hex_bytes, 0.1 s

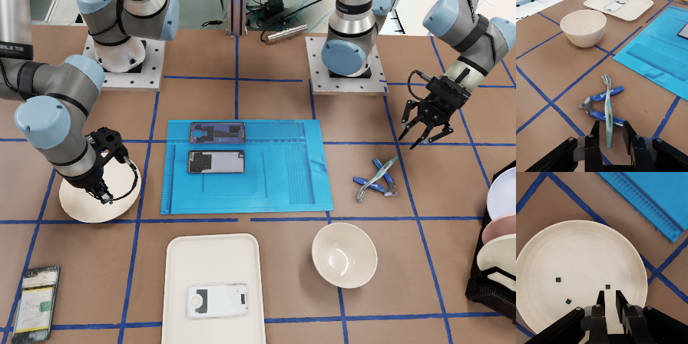R -324 764 337, 0 100 0, 69 0 -72, 17. L 441 706 488, -45 77 -45, -68 3 73, 33. Camera 814, 6 88 48, 100 -7 0

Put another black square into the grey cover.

800801836800800800D01800800800800800800A23
